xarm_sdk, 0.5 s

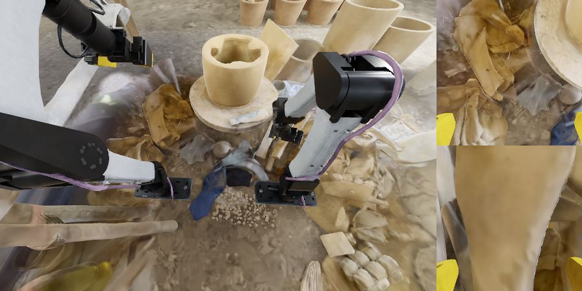R 274 -304 123, 13 -47 -87, -46 -81 37, 85. L 280 270 501, 49 1 -87, 0 -100 -1, 94. Camera -97 -8 737, 46 5 -89, 5 -100 -3
right.set_servo_cartesian([274.4, -304.3, 123.2, 156.9, -19.0, -21.8])
right.set_gripper_position(765)
left.set_servo_cartesian([279.9, 270.4, 500.9, -179.0, -29.3, -0.5])
left.set_gripper_position(850)

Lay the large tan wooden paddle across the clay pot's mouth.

right.set_servo_cartesian([285.9, -309.2, 104.3, 158.1, -20.2, -21.7])
right.set_gripper_position(764)
